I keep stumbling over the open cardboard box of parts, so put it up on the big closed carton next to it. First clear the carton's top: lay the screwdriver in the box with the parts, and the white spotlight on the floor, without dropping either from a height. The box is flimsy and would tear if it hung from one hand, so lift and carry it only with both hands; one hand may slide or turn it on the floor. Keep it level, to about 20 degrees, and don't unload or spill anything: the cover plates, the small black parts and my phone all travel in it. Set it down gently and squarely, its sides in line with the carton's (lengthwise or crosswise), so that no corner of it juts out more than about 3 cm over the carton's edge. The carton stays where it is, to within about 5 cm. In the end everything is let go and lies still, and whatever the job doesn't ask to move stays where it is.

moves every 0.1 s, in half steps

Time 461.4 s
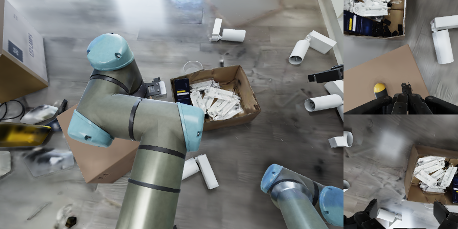C567 R608616324483589543405498468088 L471635301500600500516500401000

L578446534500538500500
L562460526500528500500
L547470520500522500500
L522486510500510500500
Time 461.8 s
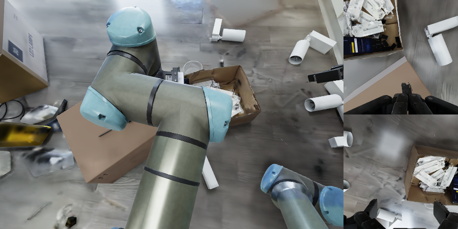C567 R608616324483589543405498468088 L482628306500600500499500400000

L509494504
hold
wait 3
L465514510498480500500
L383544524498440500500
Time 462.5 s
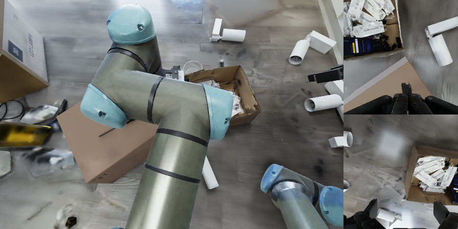C567 R608616324483589543405498468088 L478629307500600500506500400000

L305574530500402500500
L312572517500410502500
L398540504500452502500
L473514500498488500500
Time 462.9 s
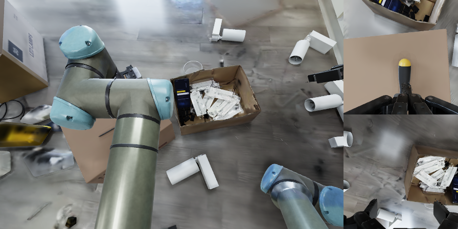C567 R608616324483589543405498468088 L452639310500600500548500412000

hold
hold
hold
hold
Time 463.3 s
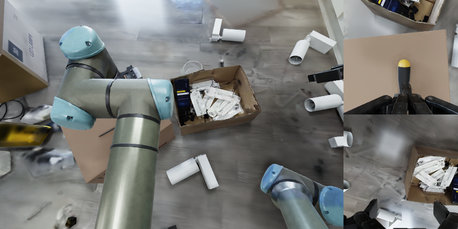C567 R608616324483589543405498468088 L452640310500600500548500412000

L498512500500500500540
L500522500500500500540
L500532500500500500540
L500530500500500500534
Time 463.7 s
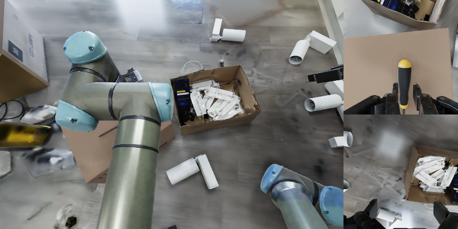C567 R608616324483589543405498468088 L452643310500600500548500412033

L500532500500500500522
L502532500500500500509
L502532500
L502532500
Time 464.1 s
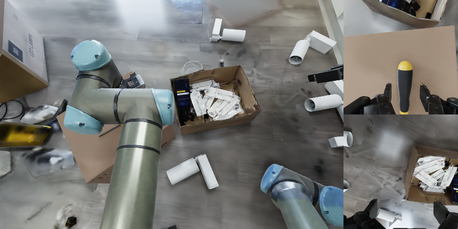C567 R608616324483589543405498468088 L452649310500600500548500412048

L500532500
L500532500
L500532500
L500532500
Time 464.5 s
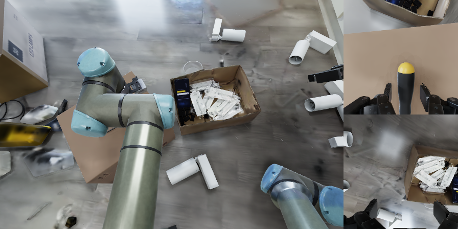C567 R608616324483589543405498468088 L452654310500600500548500412048

L500526500
L500520500
L500512500500500500460
L500508498500500500460
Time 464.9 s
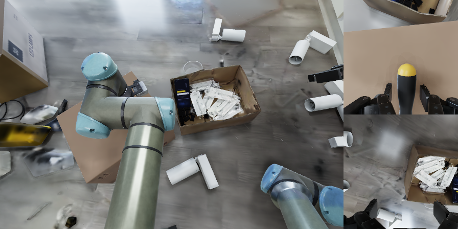C567 R608616324483589543405498468088 L452658310500600500548500412039

L500504498500500500460
L500502500500500500469
L500500500500500500471
L502500500500500500472
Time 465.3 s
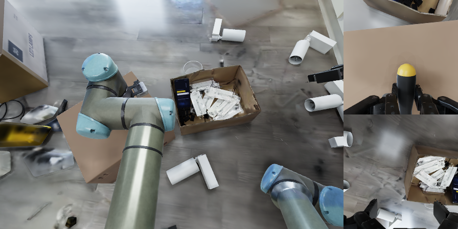C567 R608616324483589543405498468088 L452658310500600500548500412029

L502484500500500500472
L502468500
L514438503500506500490
L525420506500512500490
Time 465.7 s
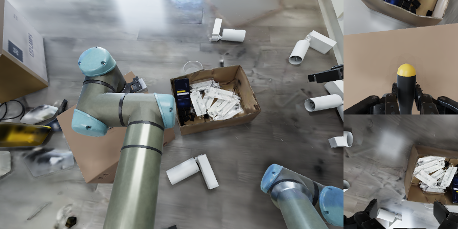C567 R608616324483589543405498468088 L454651310500600499547499412029

L552416513502526500490
L568426517502534500490
L584436519502540500490
L584438519500540500490
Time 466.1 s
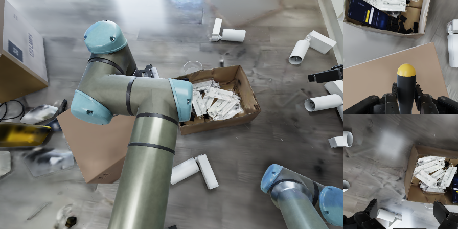C567 R608616324483589543405498468088 L466638313500600500527500404029

L586446519500538500490
L582448520500538500490
L566458516500530500490
L549468512500522500490
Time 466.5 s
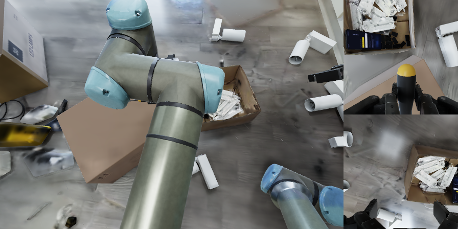C567 R608616324483589543405498468088 L479629316500600500506500400029

L524484504500510500490
L510494502
hold
hold
L505504503500504500490
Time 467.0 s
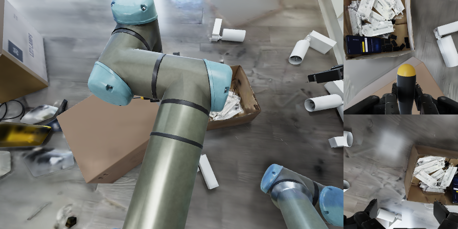C567 R608616324483589543405498468088 L481628316500600500502500400029

L516512510500512500490
L533526518500524500490
L549544527500536500490
L566558533500548500490
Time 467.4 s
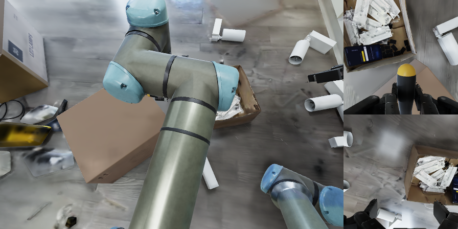C567 R608616324483589543405498468088 L488633320500600500486500401028

L579570538498556500490
L590578537498564500490
L599586535500568500490
L604590530500572500490
